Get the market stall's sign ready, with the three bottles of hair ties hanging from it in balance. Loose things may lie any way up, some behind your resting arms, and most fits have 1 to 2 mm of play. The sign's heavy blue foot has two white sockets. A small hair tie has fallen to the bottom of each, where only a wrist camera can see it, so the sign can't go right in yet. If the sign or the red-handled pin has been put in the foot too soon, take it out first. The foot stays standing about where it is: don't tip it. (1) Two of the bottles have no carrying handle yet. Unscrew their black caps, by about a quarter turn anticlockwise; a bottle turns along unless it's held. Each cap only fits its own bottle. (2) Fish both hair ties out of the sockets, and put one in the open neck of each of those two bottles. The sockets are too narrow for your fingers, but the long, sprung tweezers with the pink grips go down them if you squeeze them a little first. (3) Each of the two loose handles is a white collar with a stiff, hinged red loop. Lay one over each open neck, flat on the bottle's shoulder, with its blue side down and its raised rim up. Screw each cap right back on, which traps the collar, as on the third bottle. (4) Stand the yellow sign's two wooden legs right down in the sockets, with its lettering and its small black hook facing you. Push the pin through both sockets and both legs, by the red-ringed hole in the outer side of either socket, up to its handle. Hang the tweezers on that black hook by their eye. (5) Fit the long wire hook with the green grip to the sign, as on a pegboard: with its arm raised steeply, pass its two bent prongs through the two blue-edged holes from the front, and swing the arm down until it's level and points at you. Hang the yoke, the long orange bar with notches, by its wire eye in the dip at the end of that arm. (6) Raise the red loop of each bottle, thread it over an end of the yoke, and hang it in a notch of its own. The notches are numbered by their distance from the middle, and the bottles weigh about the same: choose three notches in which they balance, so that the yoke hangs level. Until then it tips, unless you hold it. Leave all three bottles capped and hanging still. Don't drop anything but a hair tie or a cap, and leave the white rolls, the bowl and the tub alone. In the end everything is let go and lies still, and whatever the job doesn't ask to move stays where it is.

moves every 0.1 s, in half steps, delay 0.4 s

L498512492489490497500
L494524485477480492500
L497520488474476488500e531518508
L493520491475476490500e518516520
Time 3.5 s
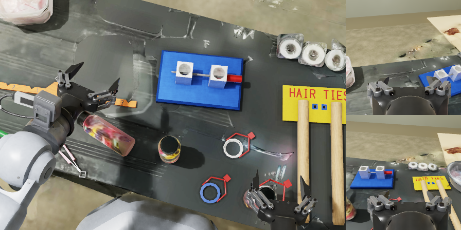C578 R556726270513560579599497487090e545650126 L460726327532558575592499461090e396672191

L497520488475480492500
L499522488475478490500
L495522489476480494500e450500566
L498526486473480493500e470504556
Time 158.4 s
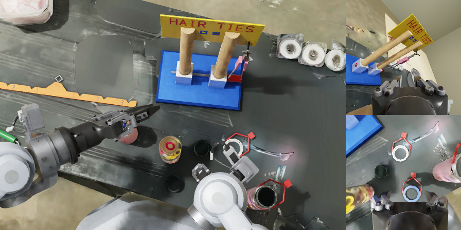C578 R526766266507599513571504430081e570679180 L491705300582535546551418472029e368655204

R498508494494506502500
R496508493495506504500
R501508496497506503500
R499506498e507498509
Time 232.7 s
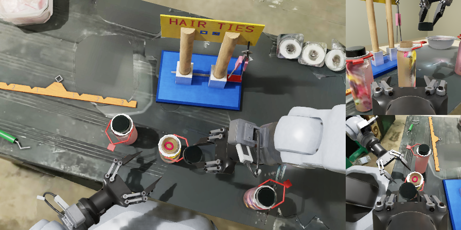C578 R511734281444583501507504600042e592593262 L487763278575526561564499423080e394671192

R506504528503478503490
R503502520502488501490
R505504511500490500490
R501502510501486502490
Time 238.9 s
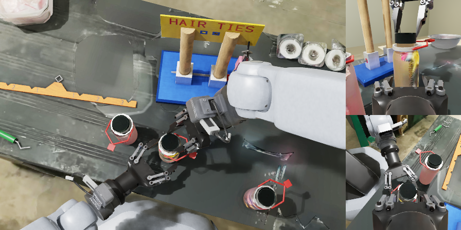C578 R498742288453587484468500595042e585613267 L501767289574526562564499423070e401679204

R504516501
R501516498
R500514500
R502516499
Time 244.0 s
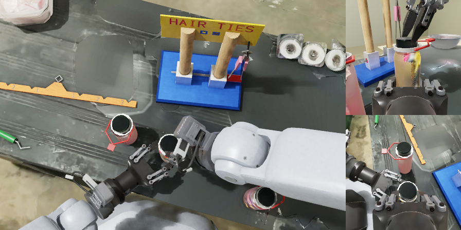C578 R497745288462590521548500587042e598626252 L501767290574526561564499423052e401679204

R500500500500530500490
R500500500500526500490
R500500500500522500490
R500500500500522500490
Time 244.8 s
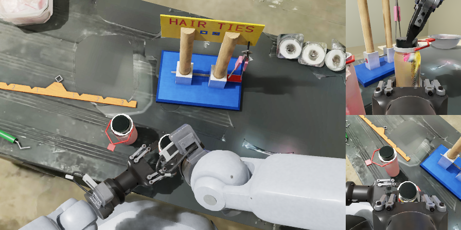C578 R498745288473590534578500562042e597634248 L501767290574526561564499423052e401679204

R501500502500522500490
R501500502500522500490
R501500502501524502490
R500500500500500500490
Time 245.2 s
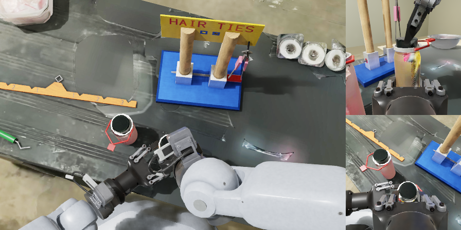C578 R498745288480590538588499548042e594639248 L501767290575526561564499423052e401679204

R500500500500500500490
hold
hold
hold
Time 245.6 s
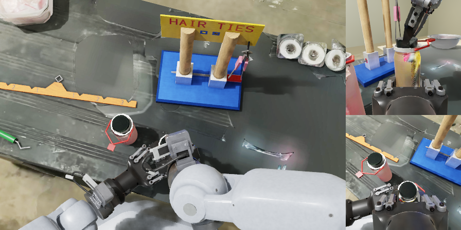C578 R498745287485590541594500535042e593643246 L501767290575526561564499423052e401679204

hold
R500500500500502500518 L500500500500500500525
R500500500500500500518 L500500500500500500525
R500500500500500500516 L500500500500500500522
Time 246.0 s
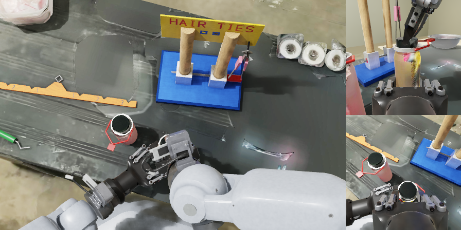C578 R498745287485590541593499536042e593643246 L501767290574526561564499423052e401679204

R501498502500500500505 L500500500500500500506
R503486495 L476492482
R504472491 L454486463
R499464488 L441486452
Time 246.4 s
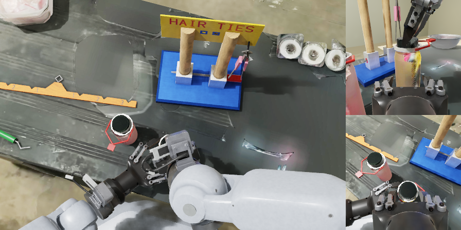C578 R498745287485590541594499535056e593643246 L501767290574526561564499423072e401679204

R496472493 L462488469e464476483
R499468490 L466490468500500506484
R502458485 L463490454500504508484
R499464488 L469494455500504506488
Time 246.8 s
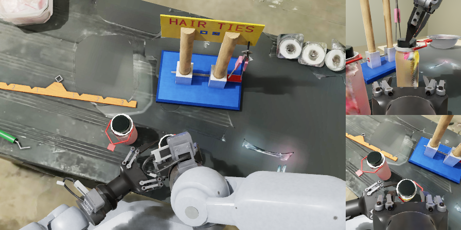C578 R499743286486590540594499534058e594642246 L495766285575526561564499423075e396676201

R495480495 L461500471498506515478
R496492501 L452500478498510523481
R497494503 L437500490498514530483
R497494503 L438498502498516532492
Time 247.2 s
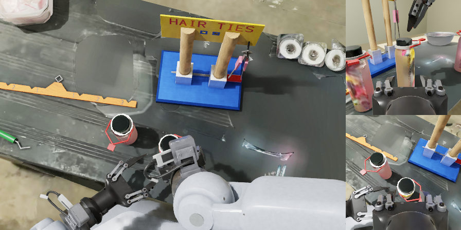C578 R500737283486590540594499534058e596640245 L487764277574530560563502422061e388670197

R497496503 L440494516498518532500
R497496503 L441496518498518532500
R496496501 L441496520498518532500
R496496501 L441498518496518532500
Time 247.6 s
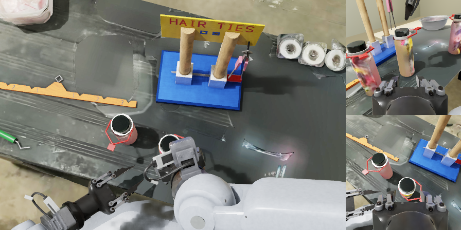C578 R500736282486590540594499535058e597639244 L478766272572543555557509418040e380664197

R497496503 L439498521497518534500
R499498502 L439498521499518534500
R498498501 L444496522498516532500
L442498524498516532500
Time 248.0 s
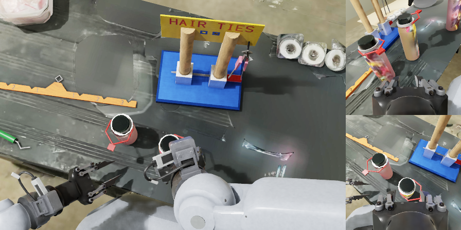C578 R500736282486590540594499535058e597639244 L463767276565563543540520411036e367654204

L443498526499518534500
L440500525499518534500
L444498522498518532500
L441500520498518532500
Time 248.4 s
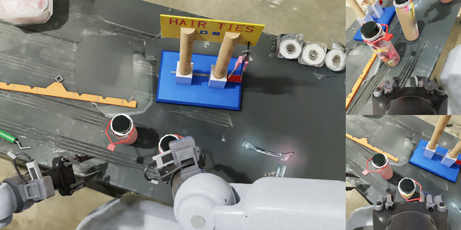C578 R500735283486590541594499535058e597639244 L450768279551579534523525406036e360647212

L442500522499518534500
L444502522497516534500
L446502521496516532500
L442500522496518532500
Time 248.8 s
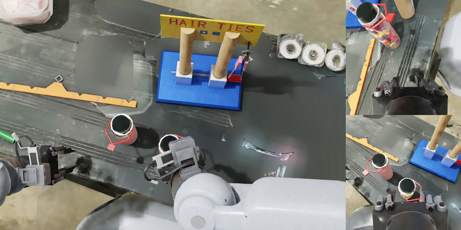C578 R500735283486590541594499535058e597639244 L436769283534590527505527404036e357643221

L439502521497518534500
L438504523499516534500e509512525
L439504521496516532500e512516520
L439506519496516532500
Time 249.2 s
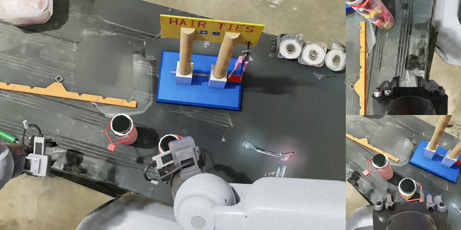C578 R500735283485590541594499535058e597639244 L423770286513597521487523404036e356641229

L444504522498514530500
L452504515497512526500
L463504514498510521500
L482502509499506513500e511520487
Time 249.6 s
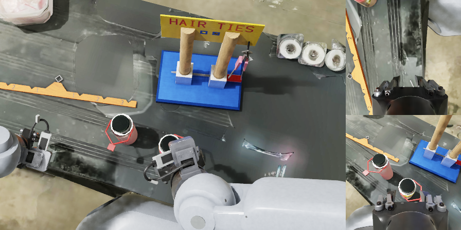C578 R500735283485590541594499535058e597639244 L410771290491598518470515406036e357643235

L485502506500504508500e511522478
L480504501498504509500
L476502504499504511500
L485502506500504508500
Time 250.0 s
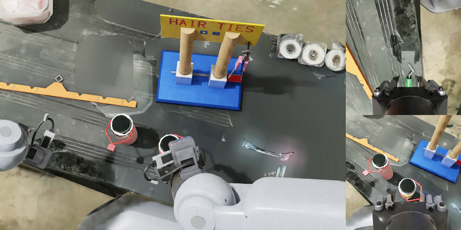C578 R500735283485590541594499535058e597639244 L401771293477596518460508409036e359644239

L487502506500504508500e510520485
L485502504498504509500e511522478
L485504500498500507500
L485502504500500506500
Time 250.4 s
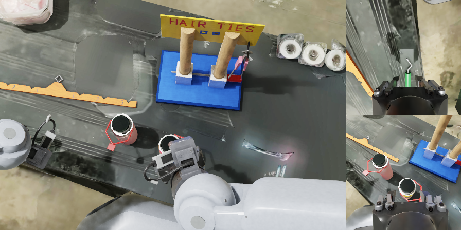C578 R500735283485590541594499535058e597639244 L397772294470594519456504410036e361648237

L493500504
Le504508491
Le503506489
hold
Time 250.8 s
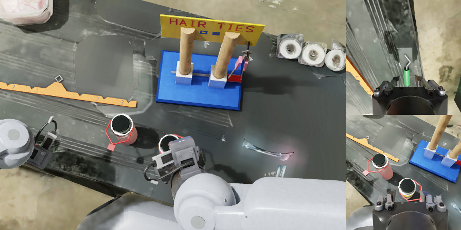C578 R500735283485590541594499535058e597639244 L394772295466592519454501411036e362650235

hold
hold
L498506501
L497512503
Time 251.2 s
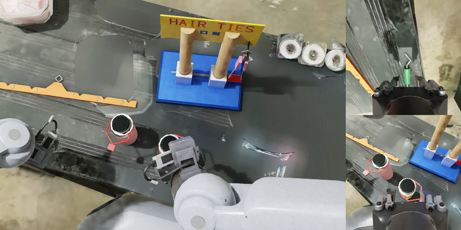C578 R500735283485590541594499535058e597639244 L394772295465592519454501411036e363651234

L495512504
L495510505499500498495e509514481
L496510507499500498495e511518478
L492512502
L492512502498498499500
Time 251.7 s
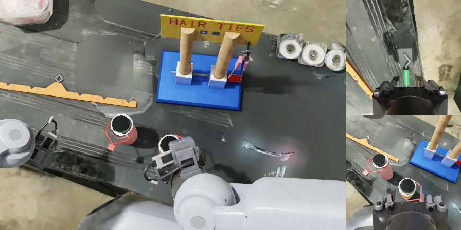C578 R500735283485590541594499535058e597639244 L393773295465592518454500411036e363652234

L493512506
L494510508e509514489
L496510509e512516484
L496514501
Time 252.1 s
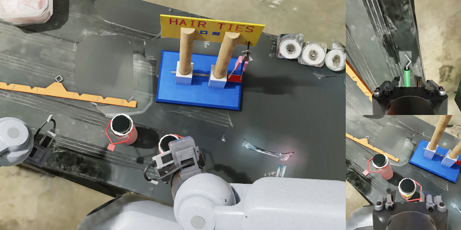C578 R500735283485590541594499535058e597639244 L392776295466592518454500411032e365655231

L492512502
L495512504
L495512505
L498510507
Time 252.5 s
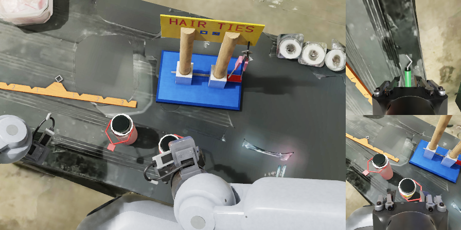C578 R500735283485590541594499535058e597639244 L392777297466593517454500411032e366657229

L498510507
L498514507
L499510504e510512491
L501506502e509510489
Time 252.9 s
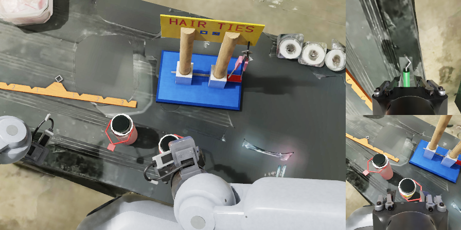C578 R500735283485590541594499535058e597639244 L390780296466593517455499411032e368658229

L500508500
L498508499
L499508502
L500500500
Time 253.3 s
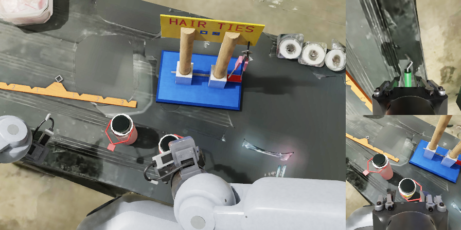C578 R500735283485590541594499535058e597639244 L390782297466593517454500411032e369660228

hold
hold
hold
L501500502
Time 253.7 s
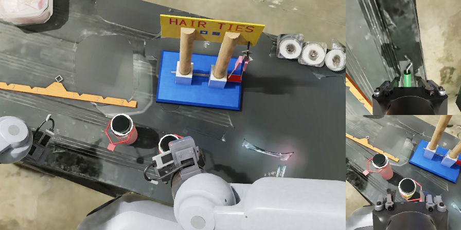C578 R500735283485590541594499535058e597639244 L390783297466593517454500411031e370660228

L499500504499500498500
L501498504499500498469
L501498504500500500469
L499500502500500500480
L501500502500500500485
L501500502500500500485
L501500504500500500485
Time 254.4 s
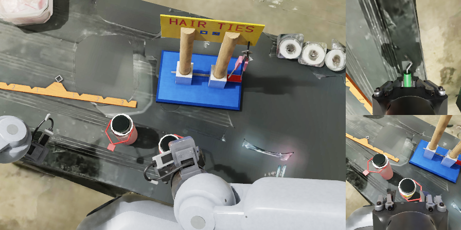C578 R500735283485590541594499535058e597639244 L390783297467593517454500411018e369660228

L501500504
L501500504
L501500502
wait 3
R505496503505498503500 L507470502499500498490
R512492505507496504500 L513440501501500496490
R518494503507496504500 L514424506502500493490
R509496504505496505500 L513452501
R508496500505496503500 L530462504500500492490
R511492503507496504500 L549460497498500484490
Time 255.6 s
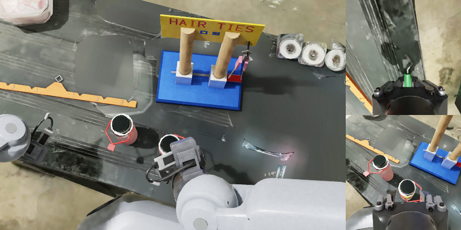C578 R500735283484589543593500536058e598639243 L390780297467593516455499411016e368659228

R513492503508496506500 L559450504499502480490
R513496503 L536466504501502487490
R511496501505498503500 L540468501500500485490
R510492506508496506500 L553464496499500480490
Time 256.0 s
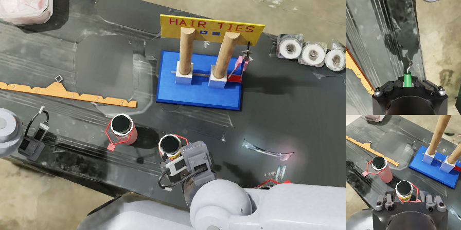C578 R502733284480586546592501539058e602636240 L395770297473595515455501411016e364653227

R515494502508496506500 L562456506500500479490
R511496503 L540470503501500487490
R511496501505498503500 L542470501498500486490
R509492504507496504500 L551464498497500482490
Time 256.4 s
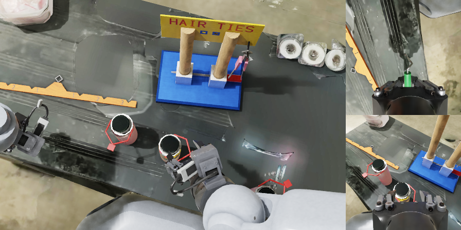C578 R504732285476584549591502541058e605634236 L403764296483598514455505411016e361650227

R517496502507496504500 L559456504500502479490
R509496504505498505500 L540470501500502485490
R513498503505498503500 L540470501500500485490
R514494505507496504500 L552462500499500482490
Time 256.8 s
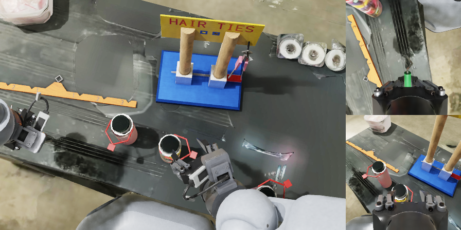C578 R507731285471580553590503544058e608631232 L415756297497599512457510410016e360648226

R519496503507496504500 L563456503498500478490
R513498503 L540470503500500485490
R513498503505498503500 L540470503500500485490
R511494503508496506500 L555464497499500482490
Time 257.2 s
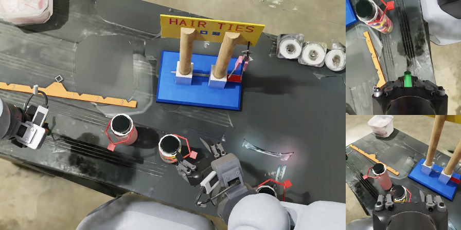C578 R508729286467576556588504547058e611628228 L425749296509599511458514410016e360648225

R521498500509496504500 L563456501499500480490
R515500502506498500500 L542470501500500485490
R513500501505498503500 L541470505500500485490
R511494501507496504500 L554464502499500480490
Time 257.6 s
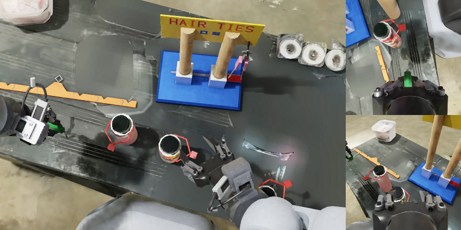C578 R510728286463572558587505550058e613626224 L435743296522597510460518410016e360648224

R520498499507498504500 L563456503498500478490
R512498499 L541468507500500485490
R513500496505498503500 L541468512500500485490
R509496495507496504500 L553462512499500482490
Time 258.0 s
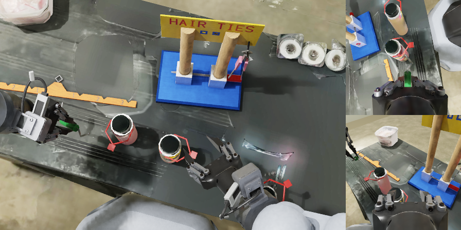C578 R512726286459568561585504553058e615624220 L445736296534594509463522410016e361650223

R517500495507496504500 L561456516500500479490
R512500497505498503500 L541468512500500485490
R513502496504498501500 L539468514500500485490
R511496493507496504500 L552462517499500482490
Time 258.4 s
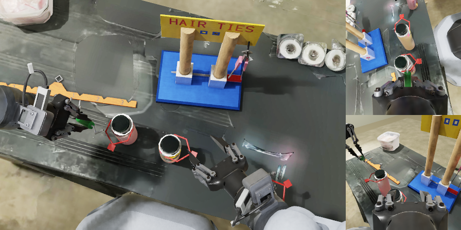C578 R513725286456564563584504554058e616623217 L454730296544590507465524409016e363652223

R516498491507496504500 L558458521498500478490
R512502492 L538472517500500485490
R511500493505498503500 L538474517500498485490e510512514
R508496492508496506500 L550464517499500482490e517516518
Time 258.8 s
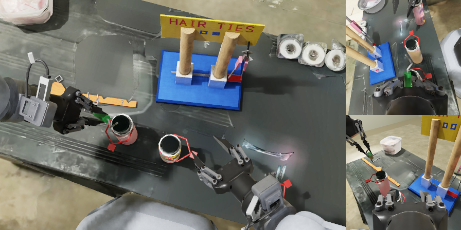C578 R515724285452560565582504557058e617621214 L464723298555584506468528409016e366656224

R516502489507496504500 L557458519499500480490
R511502493 L539472514498500486490
R510500491505498503500 L539474512498500486490
R509496489508496506500 L550464515497500482490
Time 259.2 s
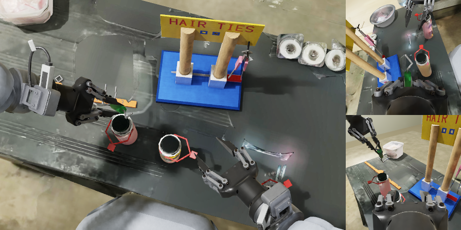C578 R517722283449555566580504559058e618620211 L473716302565576506473531409016e369660226

R515502488507496504500 L561458518498500478490
R512502492 L539472514500500485490
R510500491503498503500 L539474514498500486490
R507496488507496504500 L550464517499500480490
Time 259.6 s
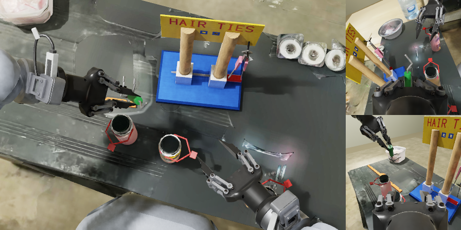C578 R518721281444549567578503562058e618619208 L484709305575566505477533408016e374665229

R513500486507496504500 L560458521498500478490
R510502491 L539474514498500486490
R512502492505498503500 L541470514498500486490
R509496489507496504500 L550464517499500482490
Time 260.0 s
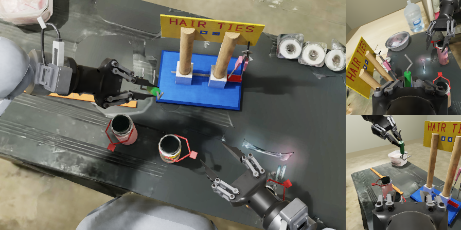C578 R520719280441544568576503564058e619619206 L493702308583556504481534408016e380669232

R513500486507498502500 L557460519499500480490
R510500491505498503500 L539472514498498486490
R508502492503498503500e499506482 L531478514499500488490
R509502493504498501500e500506477 L528482517499500490490
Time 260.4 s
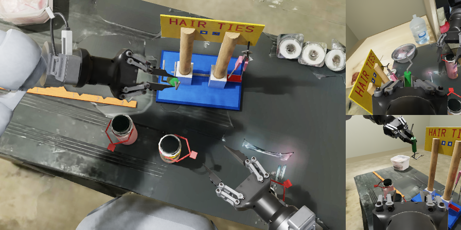C578 R521718278438538568575502567058e619619204 L503695311589546503485535407016e386673234

R509500495504498501500 L524484518500500492490
R508498498 L521486515500500492490
R508500498502500501500 L516488512
R504498499 L515490508499500496490e505500511
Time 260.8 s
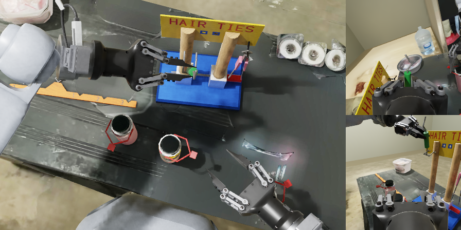C578 R522718275436534568573501568058e619619202 L511690314593536503489535407016e393677237

R504502499502500501500 L513490509
R504500499e498508486 L511494509499500496490
R504502499502498501500e499508482 L511492509
R506502498 L512492507501500496490
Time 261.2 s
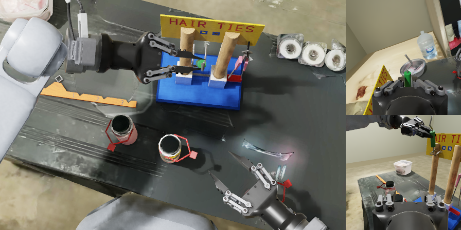C578 R523717274435532568572501569058e619620200 L515687316595532503491535407016e396678239

R506502500 L507494504
R504502501
hold
hold
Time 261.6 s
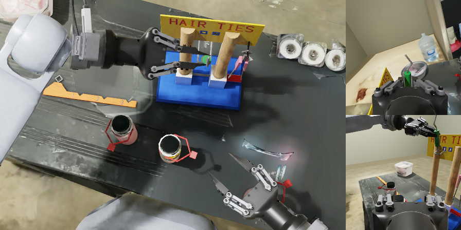C578 R523717274433530568572501570058e619621198 L517685318595530502491535407016e397678241

Le476486511
Le455472525
L498504501e444462532
L499504498e449460533
L499504498e451458534
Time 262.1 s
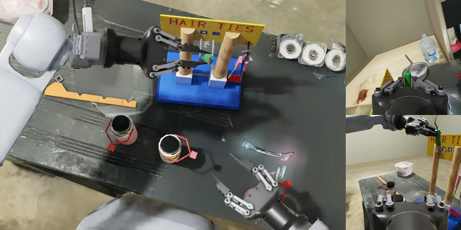C578 R524717274433530568572500570058e619621198 L518685318596528503492536407016e397677242

L499504496e454454536
L499504498e464464529
L499504496
hold
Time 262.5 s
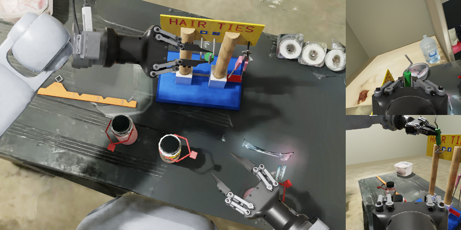C578 R524717274433530568572500570058e619621198 L518685319596528503493535407016e388671248

hold
hold
hold
L501498504498500499490
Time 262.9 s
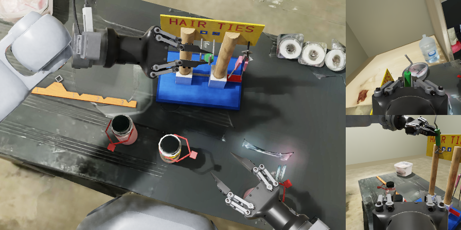C578 R524717274434530568572500570058e619621198 L518685318596529502492536407016e382665253

L502496506497498497490
L503498510
L503498510497500497490
L501498512
L500500516
L502500516
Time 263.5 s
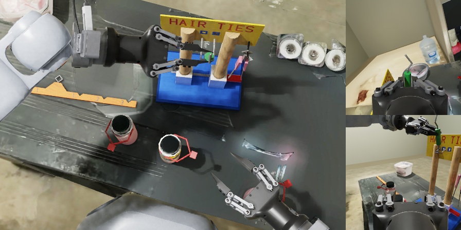C578 R524717274433530568572500570058e619621198 L518685319596528503493535406016e382665253

L502500516
L502500514
L502500514
L502500514
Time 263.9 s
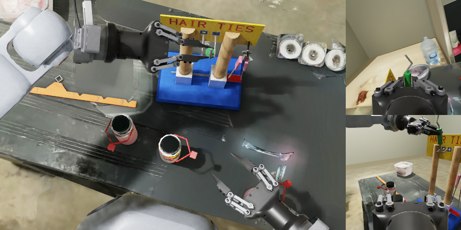C578 R524717274433530568572500570058e619621198 L518684321596526502493534406016e384666254

L502500514
L502500514
L502500514
L502502514
